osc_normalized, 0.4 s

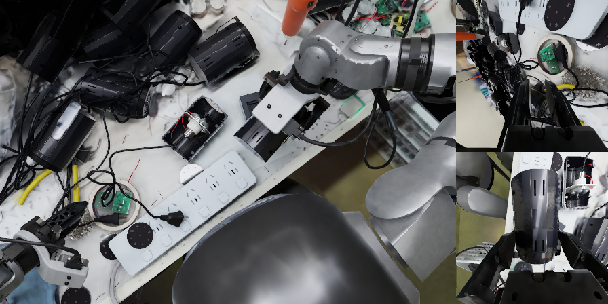R 198 -150 107, -9 32 -94, 96 27 0, 68. L 240 213 89, 24 -70 -67, -21 64 -74, 23. Camera 101 14 761, 14 -9 -99, -53 -85 0

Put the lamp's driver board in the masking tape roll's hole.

[0.000, 0.000, 0.000, 0.000, 0.000, 0.000, 0.32, 0.006, 0.002, -0.012, 0.000, 0.003, 0.000, 0.40]
